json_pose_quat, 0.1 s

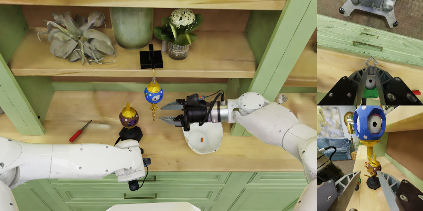R 549 -50 211, 17 95 -26, 98 -18 0, 44. L 434 77 37, 39 5 -92, -21 98 -4, 14. Camera 2 2 909, 65 -4 -76, -3 -100 2
{"right": {"position": [0.549, -0.050, 0.211], "rotation": [0.390, -0.611, -0.507, -0.467], "gripper": 0.044}, "left": {"position": [0.434, 0.077, 0.037], "rotation": [0.201, -0.107, 0.974, 0.003], "gripper": 0.014}}

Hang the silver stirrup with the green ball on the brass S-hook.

{"right": {"position": [0.546, -0.070, 0.213], "rotation": [0.389, -0.612, -0.505, -0.468], "gripper": 0.054}, "left": {"position": [0.445, 0.072, 0.050], "rotation": [0.156, -0.179, 0.972, 0.000], "gripper": 0.000}}
